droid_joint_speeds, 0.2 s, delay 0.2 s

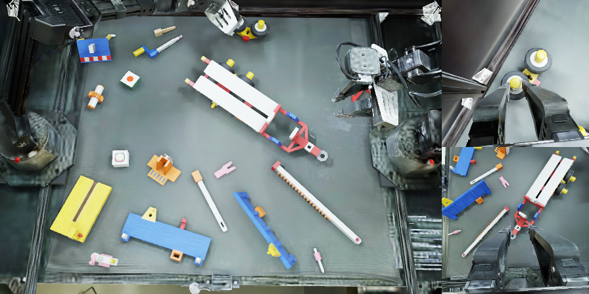R joints -2 -47 37 2 61 -2, 0 -221 271, 0 61 -80, 100 0 0, 24. L joints 38 33 -6 -12 19 15, 371 -31 60, 35 -58 -73, -85 -52 0, 17. Camera -362 5 993, 35 0 -93, 1 -100 0

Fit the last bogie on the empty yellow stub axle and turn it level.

[0.00, 0.00, 0.00, 0.00, 0.00, 0.00, 0.60, -0.16, -0.44, 0.41, 0.31, -0.04, 0.31, 1.00]
